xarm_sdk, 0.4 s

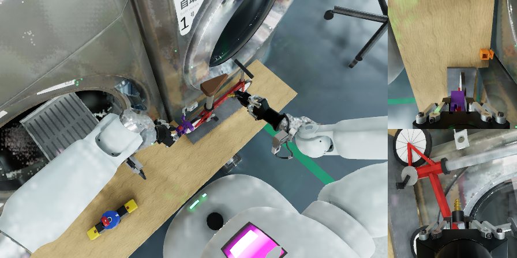R 381 -366 408, 95 3 -30, 30 -16 94, 25. L 414 -97 432, -2 -48 -88, 100 -3 -1, 25. Camera 203 13 1180, 23 -20 -95, -66 -75 0
right.set_servo_cartesian([380.7, -366.2, 407.6, 107.8, -9.5, 88.9])
right.set_gripper_position(215)
left.set_servo_cartesian([413.6, -96.9, 431.6, -179.6, 28.5, 88.7])
left.set_gripper_position(219)

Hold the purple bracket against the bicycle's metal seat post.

right.set_servo_cartesian([380.9, -366.2, 407.9, 107.7, -9.5, 89.0])
right.set_gripper_position(67)
left.set_servo_cartesian([415.4, -108.0, 432.2, -179.9, 28.5, 88.5])
left.set_gripper_position(83)
